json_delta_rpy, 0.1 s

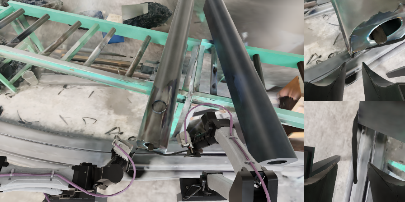R 147 -209 785, -11 72 -69, 99 15 0, 50. L 133 38 826, 78 -51 -35, -55 -84 1, 26. Camera -86 -31 1563, 55 -3 -83, -2 -100 3

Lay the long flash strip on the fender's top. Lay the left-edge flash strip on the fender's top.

{"right": {"position": {"x": 0.4, "y": -0.4, "z": 0.0}, "rotation": {"roll": -0.1, "pitch": -0.1, "yaw": -0.1}, "grip": 0.59}, "left": {"position": {"x": 0.0, "y": 0.0, "z": 0.3}, "rotation": {"roll": 0.0, "pitch": -0.1, "yaw": 0.2}, "grip": 0.31}}
